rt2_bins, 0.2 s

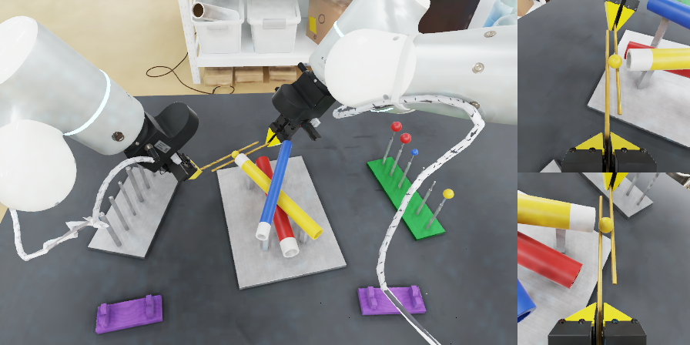R 736 -14 59, -6 56 -83, 80 52 29, 3. L 647 145 67, 27 -41 -87, -84 -54 -1, 4. Camera 183 23 592, 66 -1 -75, -2 -100 -1

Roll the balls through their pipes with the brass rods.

0 128 128 128 128 128 128 255 127 127 130 128 128 128 255
